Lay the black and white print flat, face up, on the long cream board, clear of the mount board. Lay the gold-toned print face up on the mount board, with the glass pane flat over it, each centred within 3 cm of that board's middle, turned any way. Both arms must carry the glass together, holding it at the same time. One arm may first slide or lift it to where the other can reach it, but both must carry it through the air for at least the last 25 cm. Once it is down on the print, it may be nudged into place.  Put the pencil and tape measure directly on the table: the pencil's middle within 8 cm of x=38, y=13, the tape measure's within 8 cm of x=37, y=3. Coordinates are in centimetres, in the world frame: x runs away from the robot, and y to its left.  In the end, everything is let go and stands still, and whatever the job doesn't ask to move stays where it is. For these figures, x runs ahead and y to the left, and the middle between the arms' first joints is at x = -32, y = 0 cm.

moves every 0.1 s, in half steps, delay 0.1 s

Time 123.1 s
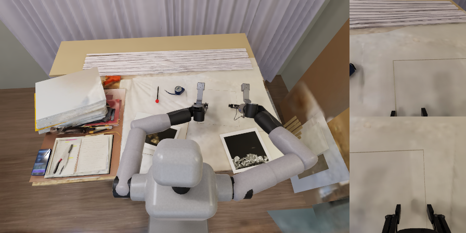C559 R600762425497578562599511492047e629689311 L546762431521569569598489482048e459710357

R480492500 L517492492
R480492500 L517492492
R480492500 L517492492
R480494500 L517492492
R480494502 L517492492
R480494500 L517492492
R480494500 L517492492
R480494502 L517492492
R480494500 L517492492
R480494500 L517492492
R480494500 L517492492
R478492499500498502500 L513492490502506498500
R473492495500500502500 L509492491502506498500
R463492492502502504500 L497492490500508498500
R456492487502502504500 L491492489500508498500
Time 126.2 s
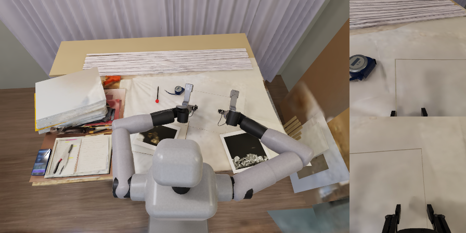C559 R581761413509579561596511473047e628689314 L529761426528569566595489471048e437707355

R456496483 L492494485500508498500
R464498488 L503494488500508498500
R467496490500500504500 L503492488500508498500
R462494488502504504500 L500494486500508496500
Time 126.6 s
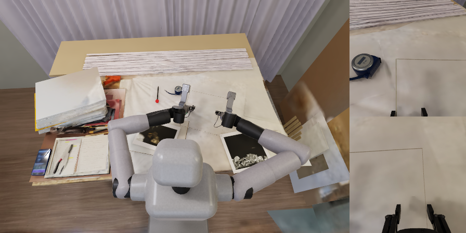C559 R577761410510579561595511470047e627690316 L525761426529569566595489469048e432707354

R456494485502502502500 L494494485500508496500
R456494483500500502500 L494494485500510498500
R456494485500502502500 L496494484502510498500
R458494487 L496494486502508498500
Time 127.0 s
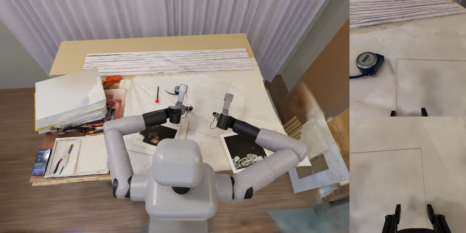C559 R573761407513579560593511465047e625690319 L521761425531569565594489467048e427706353

R458498487502500502500 L496498484500508498500
R458500487502502502500 L498500482500510498500
R456500485502502502500 L496500482500510498500
R456500485502502504500 L496502482500508498500
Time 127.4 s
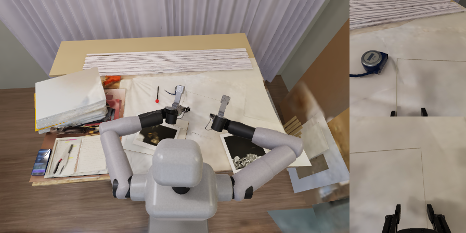C559 R568762404516579560592510461048e623690323 L517761424533569564593489464048e423706351

R465498490 L504500485500508498500
R469506494 L508508485500508496500
R471512493502500502500 L508514483500508496500
R471512493 L508518481498508498500
